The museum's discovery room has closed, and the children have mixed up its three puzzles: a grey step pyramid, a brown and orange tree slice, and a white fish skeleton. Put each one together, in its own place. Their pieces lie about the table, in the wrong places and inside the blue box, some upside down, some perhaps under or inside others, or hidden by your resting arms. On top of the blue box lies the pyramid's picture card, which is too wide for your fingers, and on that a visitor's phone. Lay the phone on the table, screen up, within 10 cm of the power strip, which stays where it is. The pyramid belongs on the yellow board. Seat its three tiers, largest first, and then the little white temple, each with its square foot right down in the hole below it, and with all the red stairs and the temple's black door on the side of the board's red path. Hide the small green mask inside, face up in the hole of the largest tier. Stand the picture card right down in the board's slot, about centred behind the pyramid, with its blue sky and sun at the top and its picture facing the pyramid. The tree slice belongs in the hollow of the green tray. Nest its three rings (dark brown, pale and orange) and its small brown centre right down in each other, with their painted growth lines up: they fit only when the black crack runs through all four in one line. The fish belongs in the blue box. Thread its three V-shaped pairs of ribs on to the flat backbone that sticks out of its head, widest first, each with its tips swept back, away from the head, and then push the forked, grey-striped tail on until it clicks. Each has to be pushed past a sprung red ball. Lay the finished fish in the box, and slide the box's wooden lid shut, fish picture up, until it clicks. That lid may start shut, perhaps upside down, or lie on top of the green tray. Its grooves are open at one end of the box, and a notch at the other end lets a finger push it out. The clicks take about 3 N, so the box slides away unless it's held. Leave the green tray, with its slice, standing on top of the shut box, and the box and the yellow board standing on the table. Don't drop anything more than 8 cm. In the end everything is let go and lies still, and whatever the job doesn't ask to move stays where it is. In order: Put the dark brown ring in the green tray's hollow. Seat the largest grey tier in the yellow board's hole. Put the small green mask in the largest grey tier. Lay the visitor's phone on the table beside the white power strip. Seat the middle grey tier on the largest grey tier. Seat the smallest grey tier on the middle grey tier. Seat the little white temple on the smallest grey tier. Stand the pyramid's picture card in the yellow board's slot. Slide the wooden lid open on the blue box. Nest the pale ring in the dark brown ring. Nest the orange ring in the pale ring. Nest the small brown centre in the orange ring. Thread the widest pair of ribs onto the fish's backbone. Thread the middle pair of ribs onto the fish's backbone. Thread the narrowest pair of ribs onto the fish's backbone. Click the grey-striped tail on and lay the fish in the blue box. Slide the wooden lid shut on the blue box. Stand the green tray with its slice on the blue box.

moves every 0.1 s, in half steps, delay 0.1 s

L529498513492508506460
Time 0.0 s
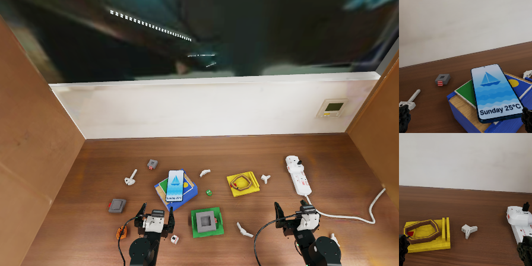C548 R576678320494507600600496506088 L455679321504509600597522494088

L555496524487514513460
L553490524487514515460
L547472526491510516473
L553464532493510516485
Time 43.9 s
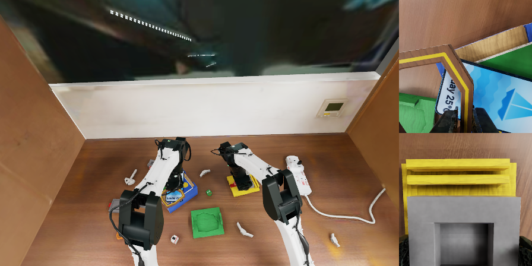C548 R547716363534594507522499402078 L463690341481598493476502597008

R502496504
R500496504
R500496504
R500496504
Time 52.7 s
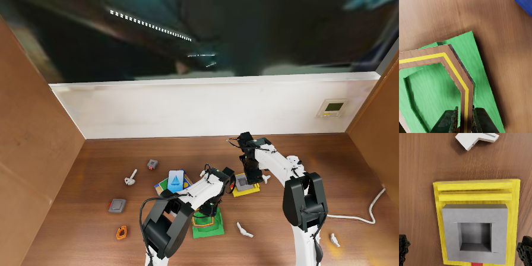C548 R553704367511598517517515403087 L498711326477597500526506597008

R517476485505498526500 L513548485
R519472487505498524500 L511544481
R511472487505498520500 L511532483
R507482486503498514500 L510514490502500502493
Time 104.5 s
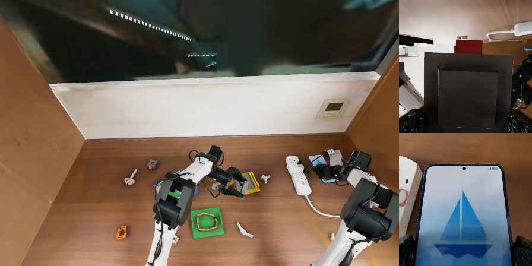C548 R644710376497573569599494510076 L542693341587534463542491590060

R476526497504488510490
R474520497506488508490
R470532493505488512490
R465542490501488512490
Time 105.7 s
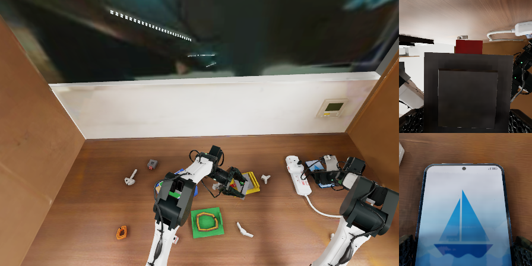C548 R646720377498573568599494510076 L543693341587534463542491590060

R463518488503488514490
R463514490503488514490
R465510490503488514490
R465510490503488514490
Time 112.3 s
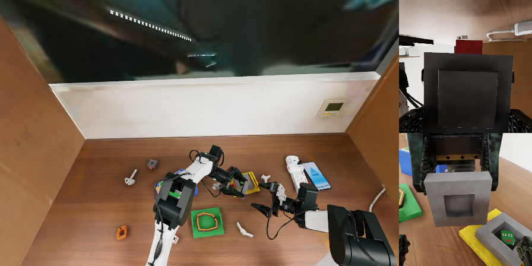C548 R553698338414521546546492589087 L543693341587534463542490590060

R480502499502490506500
R482504505502492504500
R484506509500494502500
R488508511502498502500
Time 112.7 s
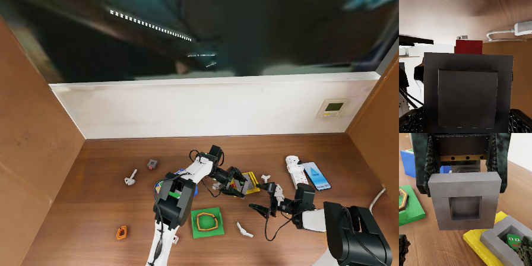C548 R551699338413520545544493589087 L543693341587534463542490590060

R490504510
R492504504
R492504502
R492500502
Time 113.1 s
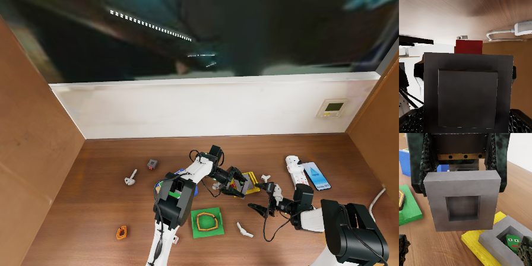C548 R550700339413520546545492589087 L543693341587534463542490590060

R492500502
R494500502
R498496504
R498494504
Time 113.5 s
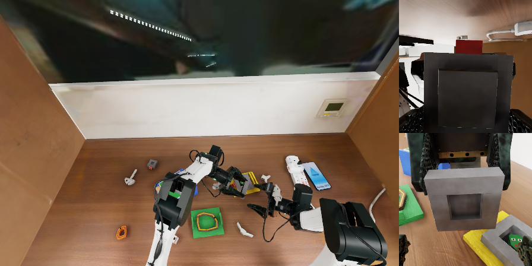C548 R549701339413520545545493589087 L543693341587534463542490590060

R498492504
R498492504
R498494504
R500494502
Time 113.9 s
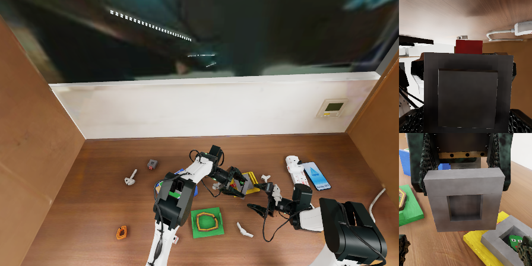C548 R549701339413520545544493589087 L543693341587534463542490590060

hold
hold
hold
hold
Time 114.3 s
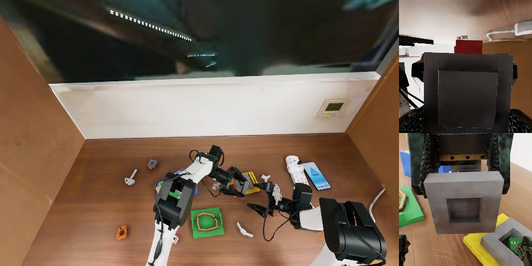C548 R549700339412519544544492590087 L543693341587534463542490590060

R502492510504500498500
R505484520506500498500
R487490525510498500500
R473498523512496501500
R473512513
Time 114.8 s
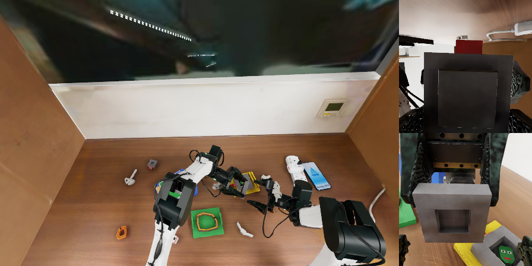C548 R548697342412516544542485590087 L543693341587534463542490590060

R476518511490500504500
R481512515492504502500
R483510517494506500500
R489512515492508500500
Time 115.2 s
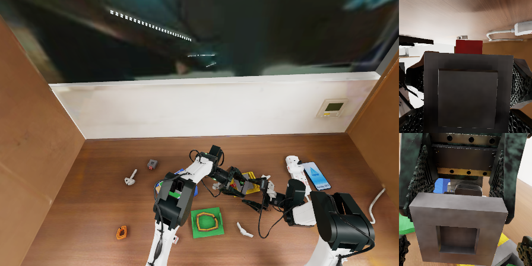C548 R543699343410514540538485591087 L543693341587534463542490590060

R493510516494508500500
R496514510492508498500
R500516502490508498500
R502518496490508498500
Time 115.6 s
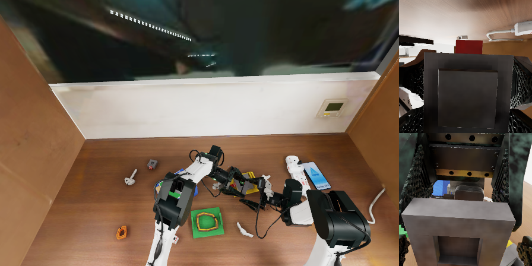C548 R541699344410514540538486591087 L543693341587534463542490590060

R502518494490508498500
R502518494490508498500
R502518494490506498500
R502518494490506498500
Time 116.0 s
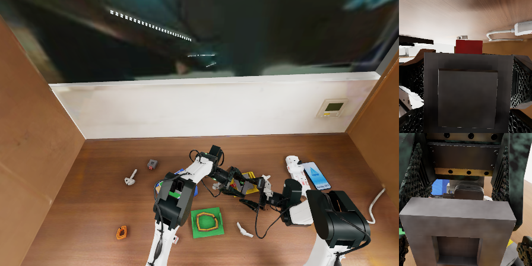C548 R541699344410515541539486591087 L543693341587534463542490590060

R502518494492506498500
R502516494492506498500
R502514494494506500500
R502508496
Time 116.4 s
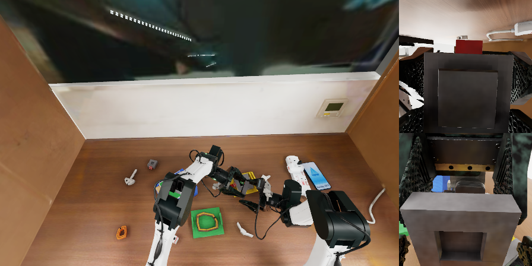C548 R541701344410516542540488591087 L543693341587534463542490590060

R502506498
R500506500
hold
hold
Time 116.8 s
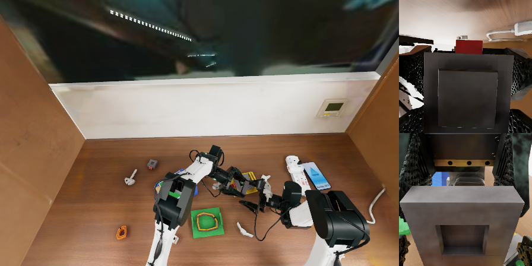C548 R541702344411517543542490590087 L543693341587534463542490590060

hold
hold
R500500498500498500461
R500500498500498500461
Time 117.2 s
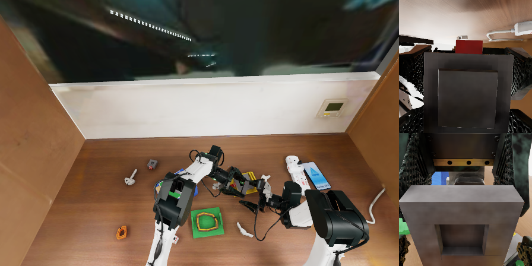C548 R541702344411517543542490590087 L543693341587534463542490590060

R500498498500498500482
R500498500500500500489
R500498500500500500489
R500498500500500500489
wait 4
L500500500500500500514
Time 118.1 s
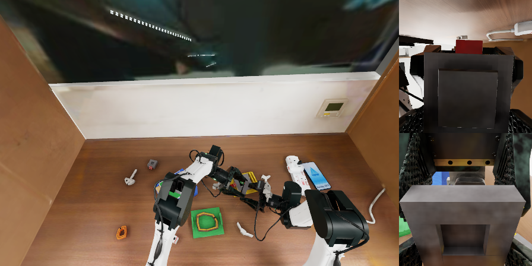C548 R541702344411517543542490590060 L543693341587534463542490590060

L500500500500500500512
L500498500500500500508
R500494502
R500494502
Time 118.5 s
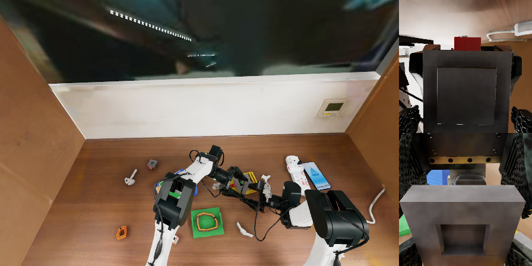C548 R541702343411517543542491590060 L543693341586534463542490590071

R500494502
R500496502
R500496502
hold
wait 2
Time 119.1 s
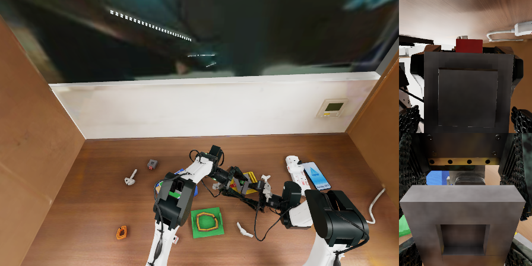C548 R541702343411517543542490590060 L543693341587534463542490590071

L497490512506498498500
L491482522510498496500
L473478527508498498500
L457480526
L443494533506496502500
L440508537510496504500
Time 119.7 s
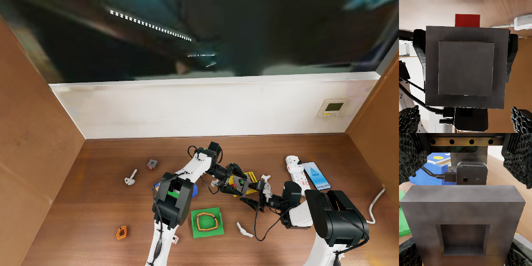C548 R541702343411517543542490590060 L540688343586534463542490590071

R500494492 L432518537524506505500
R499490486 L424526539536514508500
R500490492490510500490 L416532546552520510500
R500496502478522503490 L412536548561522511500
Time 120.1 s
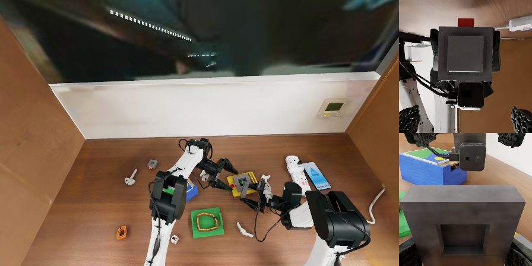C548 R541701342411517543542490590060 L529685346585539464545486588071

R500506508466530506490 L414518542561520513500
R505514512460534506490 L418502538557520513500
R507512514466530506490 L433500529543516512500
R509510516466532506490 L431508531547516514500
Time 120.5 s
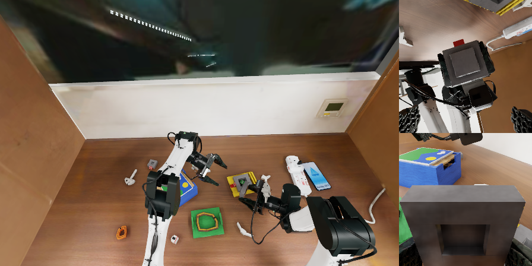C548 R540701343416522550552502585060 L518683352580552469553465578071

R509510516462536506490 L421524534547516518500
R507498528464538508490 L410534536549516524500
R508484540468542507490 L404534540553516526500
R510486542468542507490 L402526538555518530500
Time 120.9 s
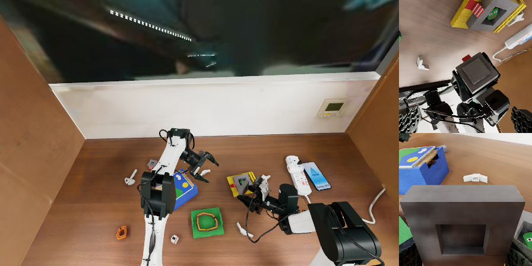C548 R540702344423529557562516577060 L509685356575561474559455567071

R510482544468544507490 L401516533553518532500
R512480544470544507490 L399512529552518534500
R512480542470544507490 L397514531550516534500
R512478542472546507490 L393516531546516536500
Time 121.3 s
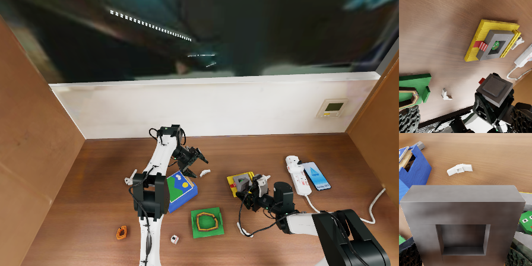C548 R540704346435542563576533556060 L495687364564576490571446546071

R510478542472546507490 L391518529542514538500
R510476542472546507490 L391518529540516538500
R512474542474544509490 L391516529540516540500
R512472538486534507490 L417512518527512531500
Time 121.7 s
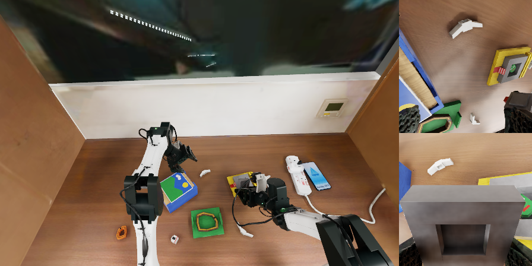C548 R541705348447555565584543533060 L481689371552585504581449528071

R510484536484532505490 L417512514525512531500
R507500530476534503490 L411512520530512533500
R505498528482528505490 L423510514523510529500
R505496532482530505490 L413508514521510531500
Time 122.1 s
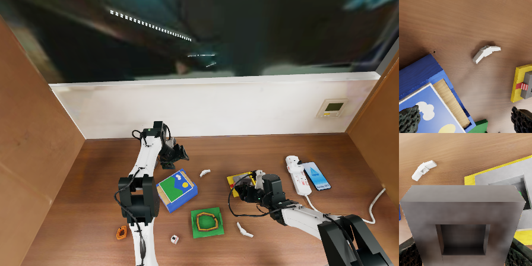C548 R541706350454562564587547516060 L473690375544589514588454516071

R507500530474534503490 L409510520526512533500
R505498528478530503490 L419510516521510529500
R505492530484530503490 L416526510515512529500
R505496528482528503490 L418542512511512530500
